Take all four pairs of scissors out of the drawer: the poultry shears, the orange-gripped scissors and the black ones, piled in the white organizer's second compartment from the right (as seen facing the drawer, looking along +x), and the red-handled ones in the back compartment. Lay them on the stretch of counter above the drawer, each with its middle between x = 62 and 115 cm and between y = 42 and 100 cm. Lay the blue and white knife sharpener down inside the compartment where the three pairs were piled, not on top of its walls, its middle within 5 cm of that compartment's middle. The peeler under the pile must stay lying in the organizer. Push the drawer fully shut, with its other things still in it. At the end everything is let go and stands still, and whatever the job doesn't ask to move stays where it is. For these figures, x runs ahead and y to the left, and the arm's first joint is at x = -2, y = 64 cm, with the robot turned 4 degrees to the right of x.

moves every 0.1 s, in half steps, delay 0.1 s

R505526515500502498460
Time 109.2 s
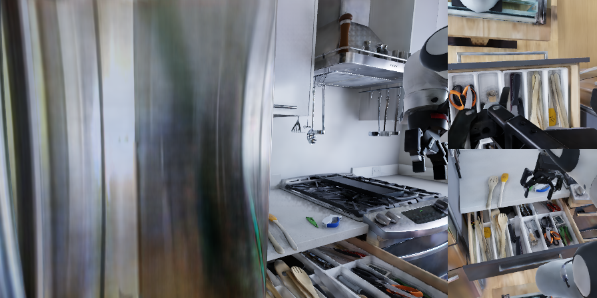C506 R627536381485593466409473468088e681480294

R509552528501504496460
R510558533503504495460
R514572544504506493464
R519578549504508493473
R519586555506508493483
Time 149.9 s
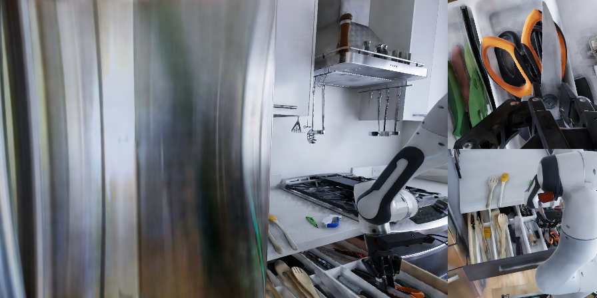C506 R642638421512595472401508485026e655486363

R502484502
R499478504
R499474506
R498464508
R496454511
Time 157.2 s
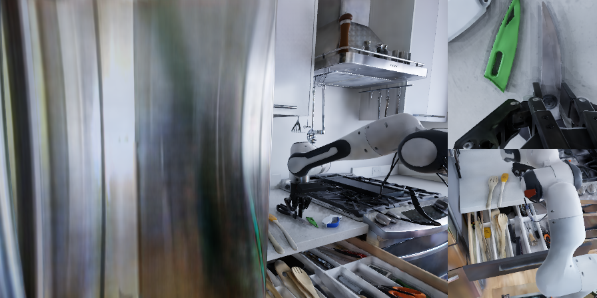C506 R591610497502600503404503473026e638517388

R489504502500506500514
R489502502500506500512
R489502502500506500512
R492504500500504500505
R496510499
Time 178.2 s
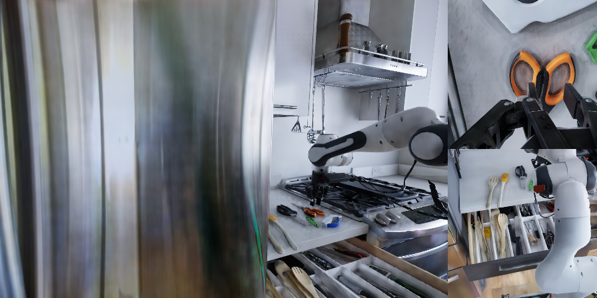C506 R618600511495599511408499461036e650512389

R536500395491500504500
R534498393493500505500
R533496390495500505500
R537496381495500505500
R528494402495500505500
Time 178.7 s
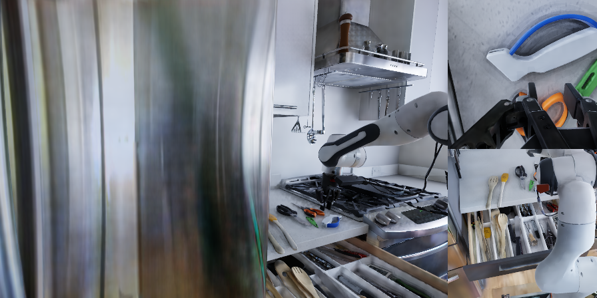C506 R624600497493600507408496462036e653500380

R529492398495498505500
R530492394495498505500
R534494384494498507500
R525494405497500505500
R526494401497500505500
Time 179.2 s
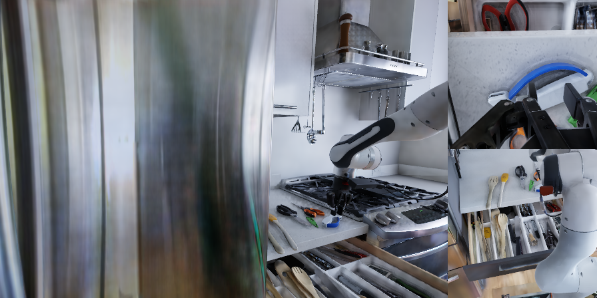C506 R630601483490599503408492463036e657491371

R527494397
R529494388497498505500
R523494407
R524496405497498505500
R526502401497500505500
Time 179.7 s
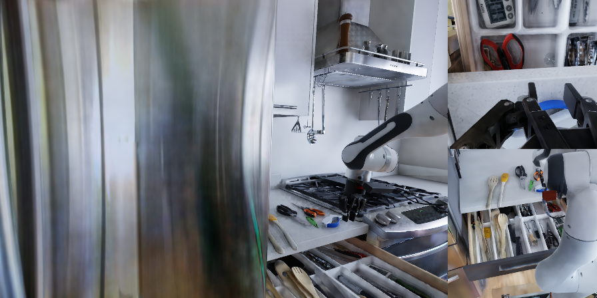C506 R635601469488599500408489464036e660485361

R530508392497500505500
R524506413
R524512411499498504500
R525518409499498504500
R530526402497498504500
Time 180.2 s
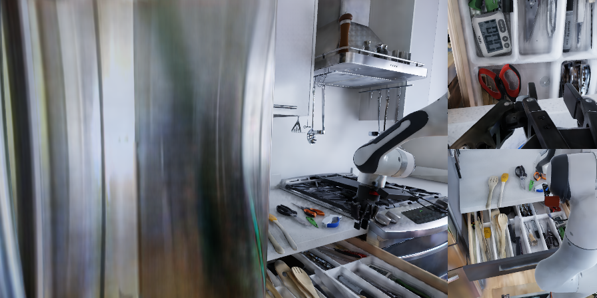C506 R639604456485599498408485464036e662481354

R533536399
R533542399497500504500
R531546400
R521530425
R521530427500498502500
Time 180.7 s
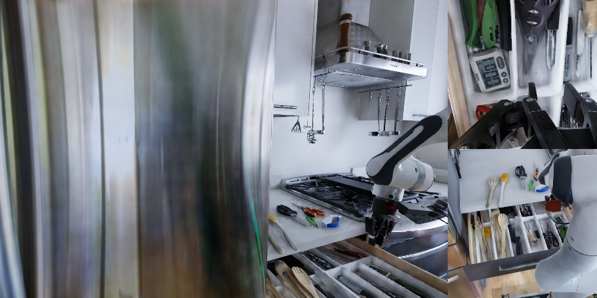C506 R645613441483598495408482466036e664478348

R521532427499498504500
R525540419
R521528435
R522532433500500502500
R519530435499500504500
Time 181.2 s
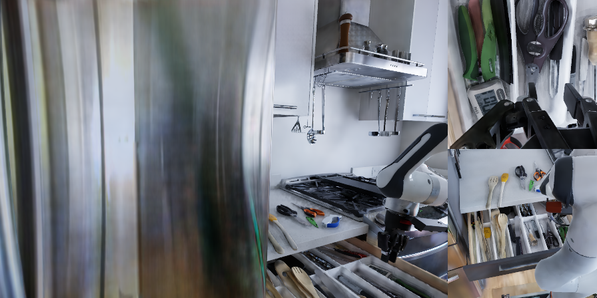C506 R648621431481598493408480466036e665478347

R519530435
R521528439
R514516452
R510512459500498502500
R509508465
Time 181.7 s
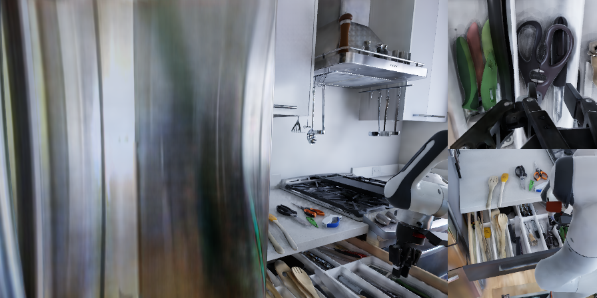C506 R652628422479597492408478467036e665478347

R508506469
R510506471
R508506473
R507506475
R507506475
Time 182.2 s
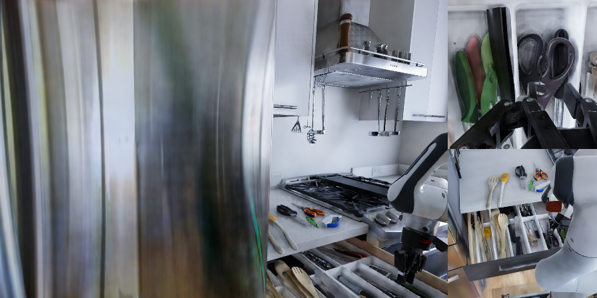C506 R653630418478597491408477467036e665478347

R507506475
R504504480
R503500484
R502498488
R502496490
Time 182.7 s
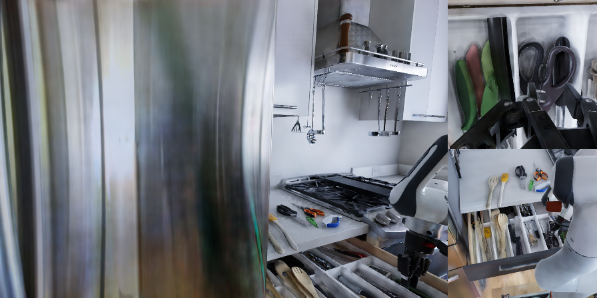C506 R654632416478597491408477467036e665478347

R502496490
R502496490
R500496492
R499494494
R497494495
R496494497
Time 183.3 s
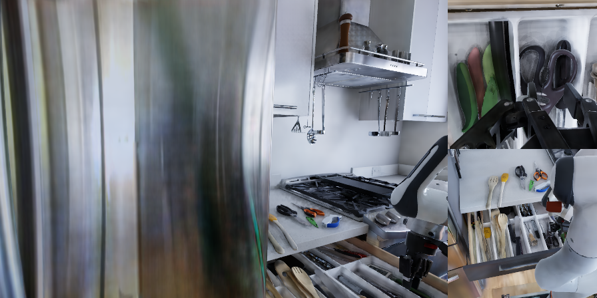C506 R654632415479597491409477467036e665478347

R498496500
hold
hold
hold
hold
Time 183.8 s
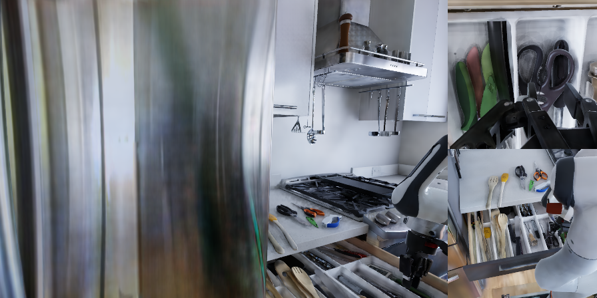C506 R654631415478597492409477466036e665477346

R497526495498502502500
R494544491
R494558489
R494564489
R497552495
R496546499
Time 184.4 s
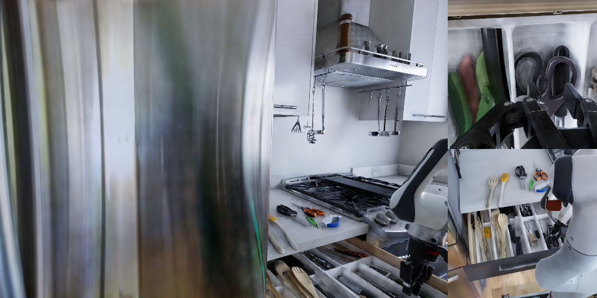C506 R653636412477597492409476468036e664479349

R495540503
R494536507
R494530509
R494530509
R494530511
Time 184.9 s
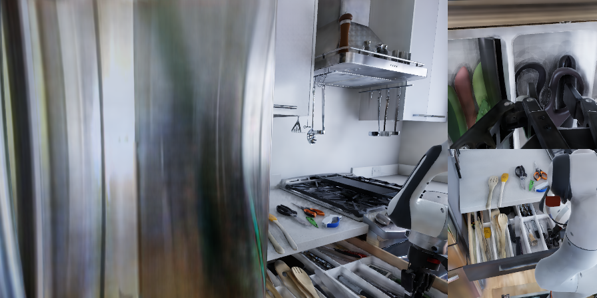C506 R653641410478597492409476468036e663481354

R493530513
R493528513
R495528513
R495522513
R497520514
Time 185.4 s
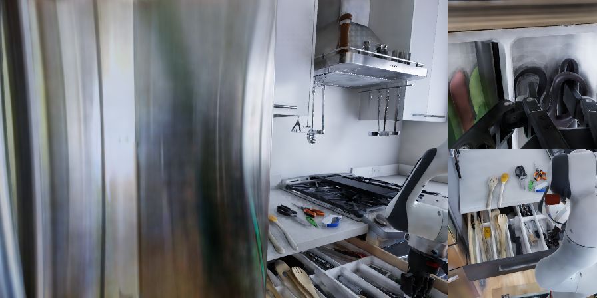C506 R652644410478597492409476467036e662482356

R497516516
R497514516
R497514516
R497514514
R498514512
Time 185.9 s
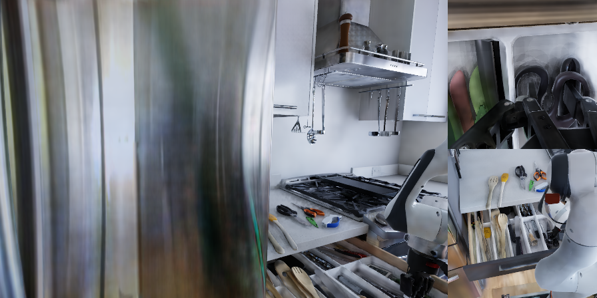C506 R652644410478597492409476467036e662482358

R496510507
R497506504
hold
hold
R499500496
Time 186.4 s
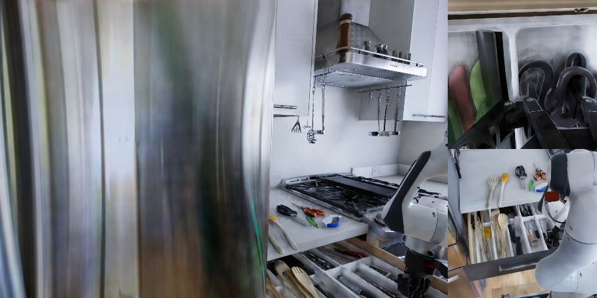C506 R652646412478597492409476467036e662483360

R499500496
R499500496
R499500496
R499500496
R499500496
R499500496
R499500496
R499500496500502500465
R499500496500502500465
R500502498500500500467
R503502496500500500472
R503502496500500500472
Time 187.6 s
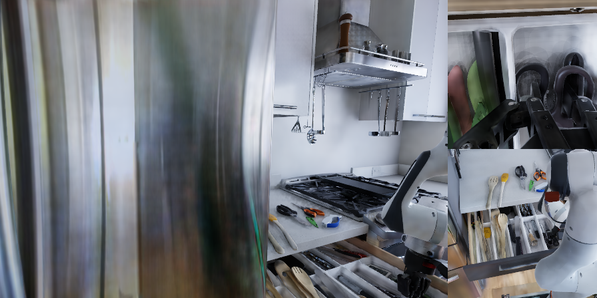C506 R651646412477597492409476468029e662483360

R503502496500500500472
R503502496
R503502496
R502502498
R502502498
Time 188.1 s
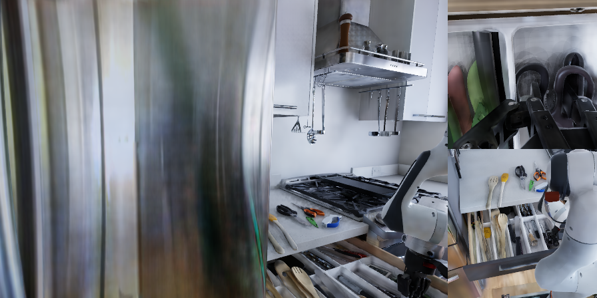C506 R651646412477597492409476468029e662483359

R502476498
R502450500
R499420504
R496390509
R487358522507502495490
R480338529512502492490
R477328532517502489490
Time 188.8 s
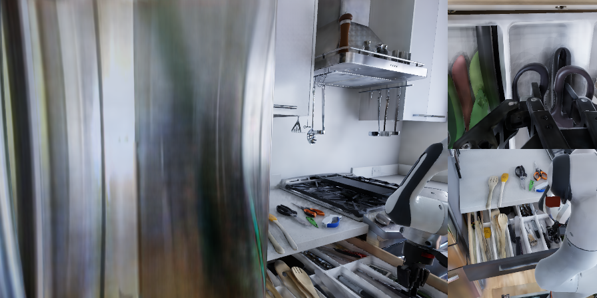C506 R651637413480597490409478465029e663480351

R476326528519502488490
R477330524517502487490
R478334520515502485490
R484352517513502486490
R492368519513504486490
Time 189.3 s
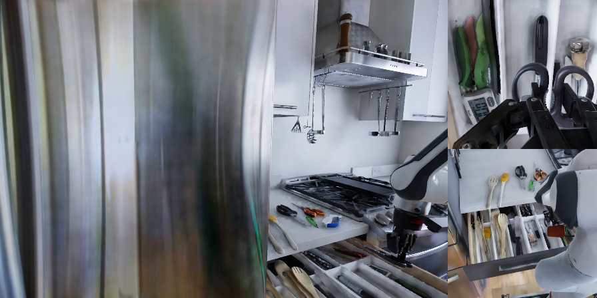C506 R645611420487599499409488461029e667474328

R503404515508506489490
R511436508504506491490
R515458505501506494490
R517468506499506494490
R515470505501506494490
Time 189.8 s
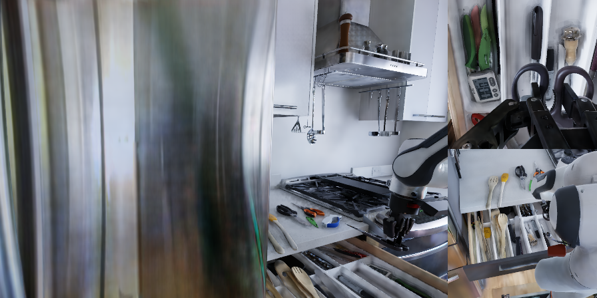C506 R643601422490599504409492460029e668474318

R515470505501506494490
R509472504501504496490
R505478503
R502486500
R500496500
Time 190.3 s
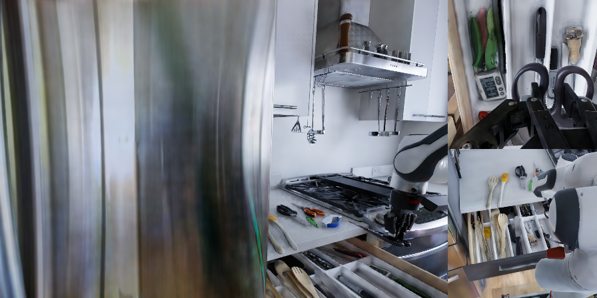C506 R645597422492600504408494462029e668474317

hold
R500504498
R500506498
R500506500
R500506500
R500506500
R500506500
R500504500
R500504500
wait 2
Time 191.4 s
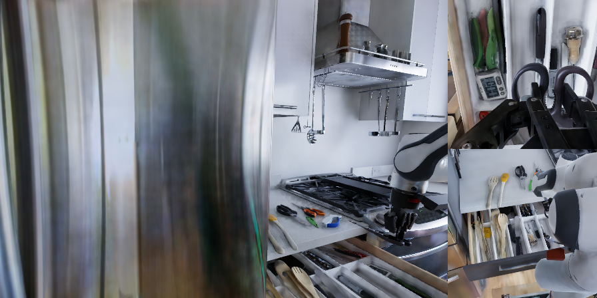C506 R645597422492600504408494462029e667474316

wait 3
R476500518502502498490
R450500535502504498490
R445498538502506498490
R430498551503506496490
R422500560505508497490
R413500566505508497490
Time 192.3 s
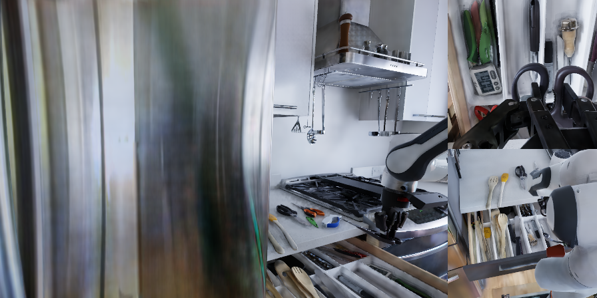C506 R638597425494600505407496464029e666474320

R430502555502508498490
R427502557502508498490
R424502560502508498490
R413500566503508496490
R428502553502506498490
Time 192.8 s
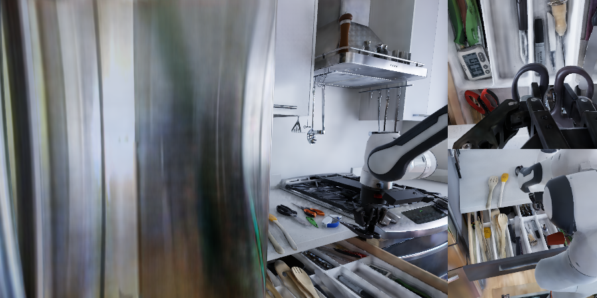C506 R627597434497600507405499468029e663475329

R424502554502508498490
R423502556502508498490
R414500562503510496490
R428502551500508498490
R424502550500508498490
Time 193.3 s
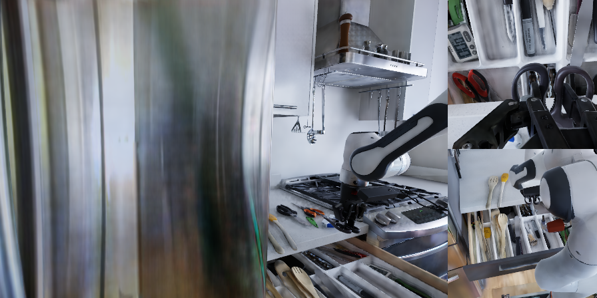C506 R614596442499600510404502471029e659476339

R424502552498508498490
R415500556499508496490
R432500543497508495490
R428504544497508495490
R425504548499508496490
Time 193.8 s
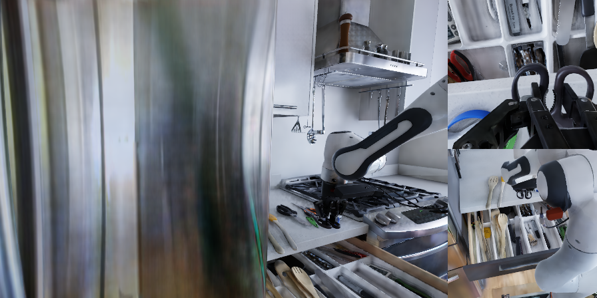C506 R602596450501599512403504474029e656480349

R415504556499510496490
R432504543499508496490
R438522544497506495490
R446536544497506495490
R450544543497506495490
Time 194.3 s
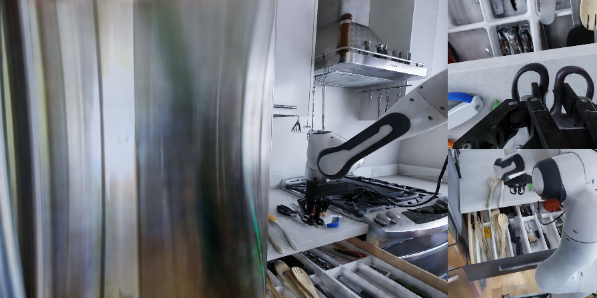C506 R590597457502599513403505478029e651485359

R455544540497506495490
R467542532499506496490
R477536524
R486530520
R489524516
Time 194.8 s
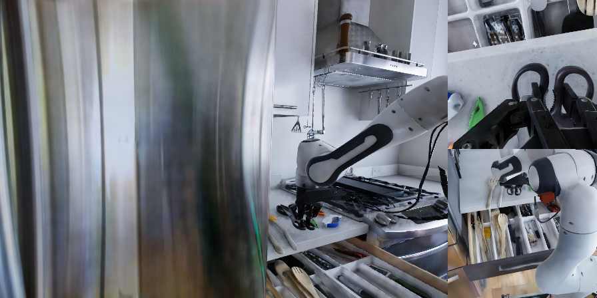C506 R585605462504599512402506480029e648490367

R489520514
R490520510
R490520508
R490522508
R488518510
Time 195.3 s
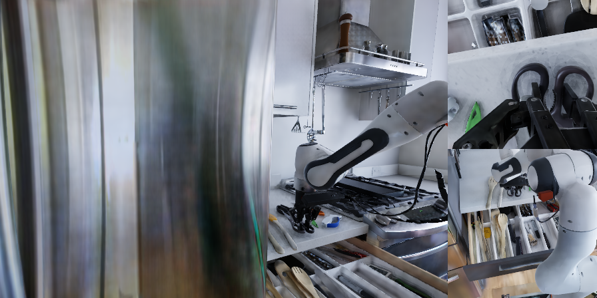C506 R585608463505599511402507480029e647492369

R488514510
R488508510
R488504510502500500514
R488504510502500500510
R490504510502500500510
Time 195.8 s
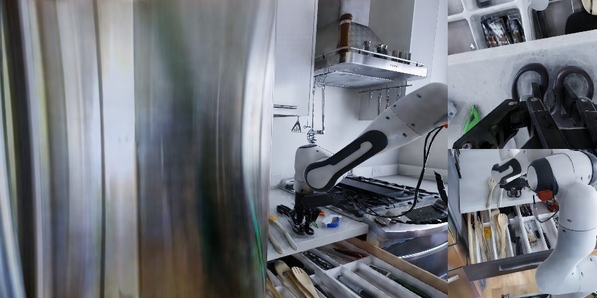C506 R585610463505599511402507480032e646493370

R491506506
R493508503
R498506502
hold
hold
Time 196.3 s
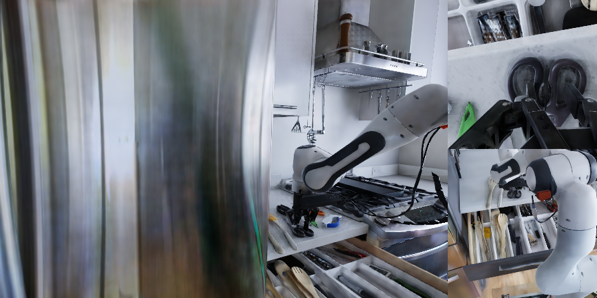C506 R583610464505599512402507480038e645494370

hold
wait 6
R501470496
R499442496
R514424501498510502500
R530416504496518501500
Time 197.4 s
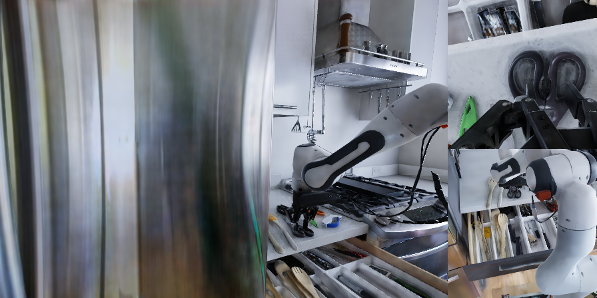C506 R583608466504599513402507481038e646493370

R553432513493530503500
R569454522491538502500
R580474529489544504500
R579486532489548506500
R577490534489548506500
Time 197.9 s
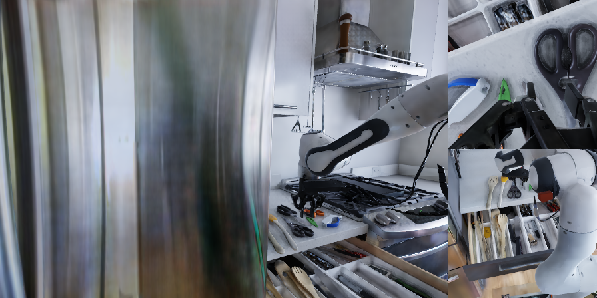C506 R593597472505599512400505501038e649491368

R572490535489548506500
R568492538489548506500
R565494540488548508500
R563496541488548508500
R563498541486548507500
